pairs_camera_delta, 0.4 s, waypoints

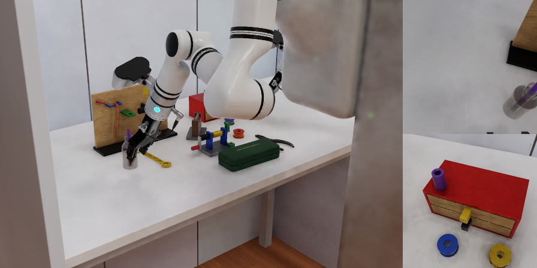R 180 -90 1583, -45 67 58, 52 -33 79, 43. L -149 43 1207, -37 66 65, 57 -39 72, 35. Camera 578, 0 -92 -39

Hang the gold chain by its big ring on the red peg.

R: position x=+0 y=+0 z=+0 rotation rx=+0.0 ry=-0.1 rz=+0.1 grip=-1 | L: position x=+50 y=-5 z=+33 rotation rx=-4.9 ry=-1.2 rz=-4.0 grip=+1
